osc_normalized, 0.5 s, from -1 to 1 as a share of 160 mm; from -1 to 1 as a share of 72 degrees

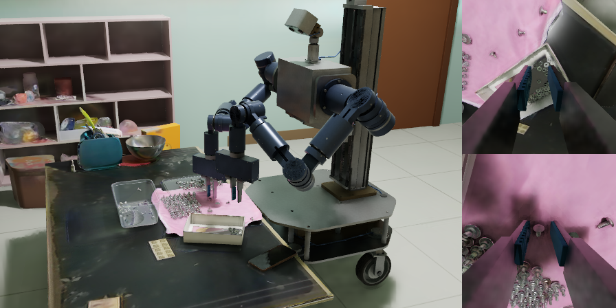R 412 -35 18, 1 2 -100, -58 82 1, 24. L 405 231 120, 1 0 -100, -50 86 -1, 19. Camera 958 1674 848, -33 -88 -34, -94 35 0

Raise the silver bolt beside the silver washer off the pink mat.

[-0.013, 0.012, 0.080, 0.000, 0.000, 0.000, 0.49, 0.000, 0.000, 0.000, 0.000, 0.000, 0.000, 0.60]
